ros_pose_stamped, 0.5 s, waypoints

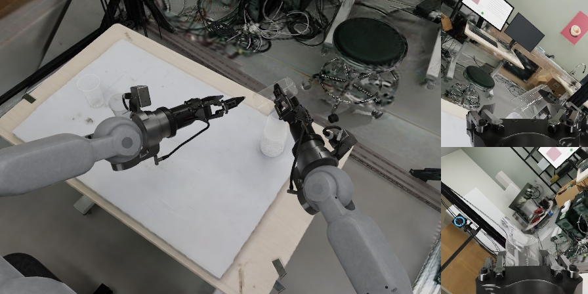R 686 244 282, 68 73 -9, 47 -53 -70, 48. L 588 328 291, 91 -35 -23, -14 -77 62, 88. Camera 92 27 1004, 44 29 -85, 56 -83 0
right_pose: {position: {x: 0.6864, y: 0.2437, z: 0.2824}, orientation: {x: -0.739, y: -0.014, z: -0.468, w: 0.484}}
right_gripper: {position: 0.0476}
left_pose: {position: {x: 0.5879, y: 0.3283, z: 0.2911}, orientation: {x: 0.773, y: 0.126, z: 0.537, w: 0.312}}
left_gripper: {position: 0.0875}

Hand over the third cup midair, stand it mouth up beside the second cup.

right_pose: {position: {x: 0.6864, y: 0.2436, z: 0.2821}, orientation: {x: -0.715, y: 0.125, z: -0.377, w: 0.576}}
right_gripper: {position: 0.0457}
left_pose: {position: {x: 0.5973, y: 0.3018, z: 0.3092}, orientation: {x: 0.752, y: 0.118, z: 0.552, w: 0.340}}
left_gripper: {position: 0.0878}
